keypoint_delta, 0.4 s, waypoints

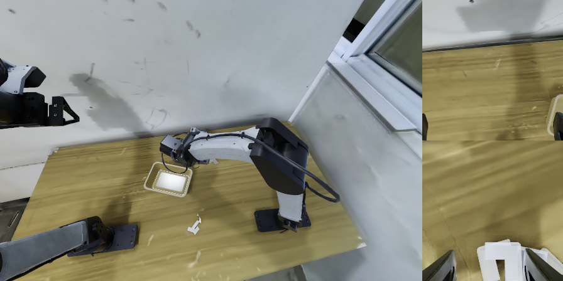R -16 580 312, 18 81 55, 98 -9 -19, 54. L -391 307 253, -4 88 47, 99 -1 11, 98. Camera 623, 4 84 55, 100 -5 0

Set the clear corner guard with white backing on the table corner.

R510522504512503495502498496
